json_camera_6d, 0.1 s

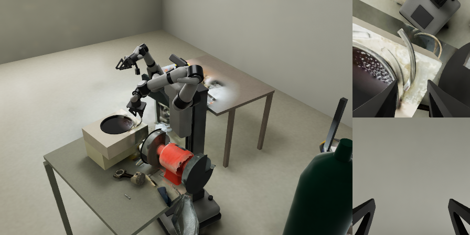R -369 -319 2000, -77 59 -22, 40 19 -90, 89. L -225 -12 1855, 6 70 71, 94 20 -27, 36. Base. Camera 1316, 0 -83 -56
{"right": {"position": [-0.369, -0.319, 2.000], "rotation": [0.491, 0.782, 0.385, 0.401, 0.189, -0.896], "gripper": 0.089}, "left": {"position": [-0.225, -0.012, 1.855], "rotation": [0.336, -0.682, 0.649, 0.940, 0.202, -0.275], "gripper": 0.036}, "base": [0.000, 0.000, 0.000]}

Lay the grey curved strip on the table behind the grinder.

{"right": {"position": [-0.369, -0.319, 2.000], "rotation": [0.491, 0.781, 0.387, 0.402, 0.191, -0.896], "gripper": 0.089}, "left": {"position": [-0.225, -0.015, 1.858], "rotation": [0.340, -0.685, 0.645, 0.939, 0.203, -0.278], "gripper": 0.036}, "base": [0.000, 0.000, 0.000]}
